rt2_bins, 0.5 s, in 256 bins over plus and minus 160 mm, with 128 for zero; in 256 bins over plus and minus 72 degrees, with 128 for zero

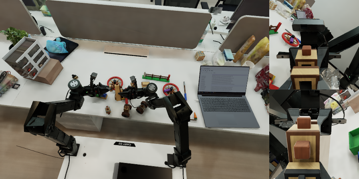R 313 65 161, -16 98 9, 75 19 -63, 31. L 320 125 189, 24 -97 1, -76 -18 62, 31. Camera -101 -41 888, 52 3 -85, 9 -100 2

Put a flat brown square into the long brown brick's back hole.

0 128 128 128 128 128 128 255 128 126 128 128 128 128 255
